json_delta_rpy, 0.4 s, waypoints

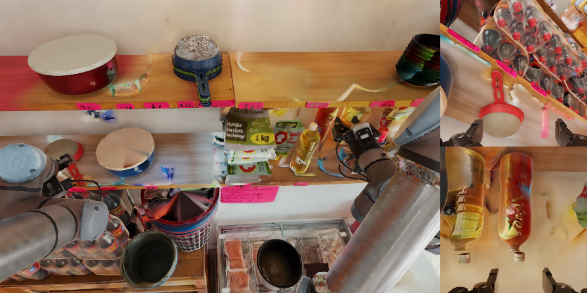R 637 -450 220, 100 0 -6, 0 100 0, 55. L 498 507 150, 49 42 -76, -64 77 0, 87. Camera 49 7 744, 67 -3 -74, -4 -100 1

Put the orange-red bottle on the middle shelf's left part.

{"right": {"position": {"x": 60.9, "y": 6.5, "z": -0.4}, "rotation": {"roll": 0.0, "pitch": -0.1, "yaw": 0.0}, "grip": 0.63}, "left": {"position": {"x": 0.1, "y": 0.5, "z": 0.1}, "rotation": {"roll": 0.0, "pitch": 0.0, "yaw": 0.3}}}
